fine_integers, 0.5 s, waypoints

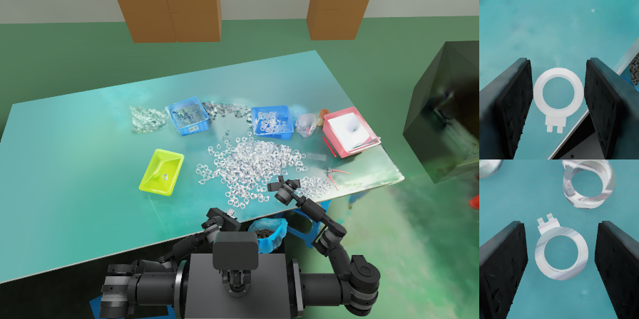R 578 -215 19, 45 6 -89, 14 -99 0, 37. L 389 46 20, 41 -29 -86, -57 -82 1, 30. Camera -115 -24 1338, 55 2 -83, 1 -100 -2
57827,-21515,1920,-30194,-2210,-7170,3741,38877,4627,2027,27551,-8598,7440,2966

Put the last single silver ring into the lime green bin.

57782,-21532,2946,-30173,-2227,-7159,3839,38867,4656,3165,27559,-8620,7424,2173
